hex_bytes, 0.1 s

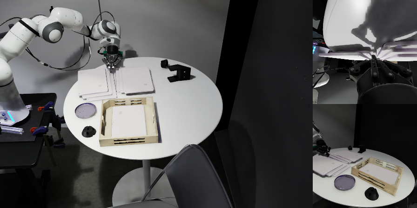R -293 972 1477, -2 53 -85, 100 1 -2, 2. Camera 1006, 0 65 76, 100 0 0

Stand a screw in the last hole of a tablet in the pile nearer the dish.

807800801800800800FC0
